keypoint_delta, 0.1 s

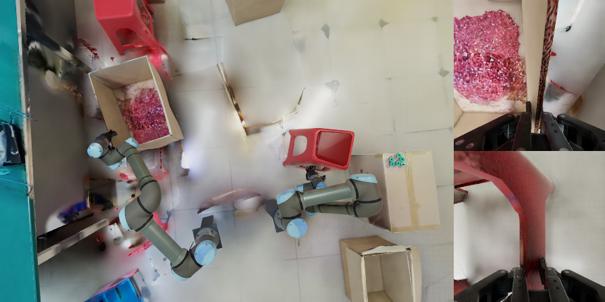R 743 1686 -71, 10 91 39, -20 41 -89, 22. L -735 1498 193, -17 87 47, -94 0 -34, 10. Camera 1799, 5 100 4, 100 -5 0

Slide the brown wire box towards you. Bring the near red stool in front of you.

R496480501495510480503492519 L514487502503500501484501494
